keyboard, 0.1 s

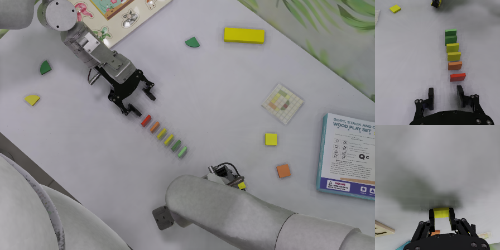R 102 987 94, 33 93 17, -45 -1 89, 24. L -99 982 274, 60 63 -50, -65 0 -76, 40. Camera 1004, 0 98 22, 100 0 0

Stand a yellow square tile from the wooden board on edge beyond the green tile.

R> d1 r3 x7
